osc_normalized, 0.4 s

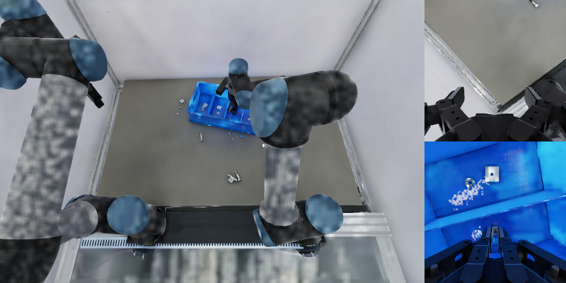R 531 -64 34, 0 0 -100, 87 -50 0, 9. L 314 409 415, 1 -2 -100, -64 -77 1, 85. Camera -150 12 967, 48 3 -88, 0 -100 -4

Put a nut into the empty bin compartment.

[-0.007, 0.001, 0.013, 0.006, 0.001, -0.006, 0.95, 0.000, 0.000, 0.000, 0.000, 0.000, 0.000, -1.00]
